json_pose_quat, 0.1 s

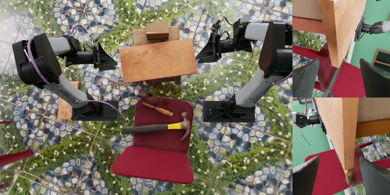R 232 -173 395, -4 94 -35, 1 -35 -94, 68. L 206 217 396, 11 -93 -34, 4 -34 94, 70. Camera 0 5 1219, 7 7 -100, 1 -100 -7
{"right": {"position": [0.232, -0.173, 0.395], "rotation": [0.570, -0.822, -0.014, 0.015], "gripper": 0.068}, "left": {"position": [0.206, 0.217, 0.396], "rotation": [0.571, 0.818, 0.049, 0.033], "gripper": 0.070}}

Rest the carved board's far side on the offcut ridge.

{"right": {"position": [0.235, -0.172, 0.395], "rotation": [0.571, -0.820, -0.014, 0.018], "gripper": 0.069}, "left": {"position": [0.206, 0.216, 0.396], "rotation": [0.573, 0.817, 0.054, 0.032]}}
